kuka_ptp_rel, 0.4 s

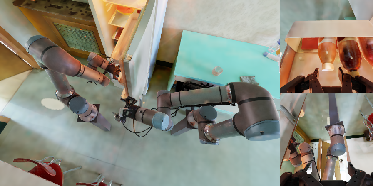R joints 180 -90 119 -176 -110 13, -39 154 365, 35 79 -50, -91 41 0, 88. L joints 57 -76 144 -187 -144 56, 297 157 139, -21 -84 -50, 97 -24 0, 51. Camera -278 13 1130, 40 1 -92, 6 -100 1

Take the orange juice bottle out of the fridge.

R: GRIP(87.2)
L: PTP_REL {A1 -1.35, A2 1.63, A3 -0.15, A4 -2.91, A5 0.76, A6 -1.81}
L: GRIP(51.6)
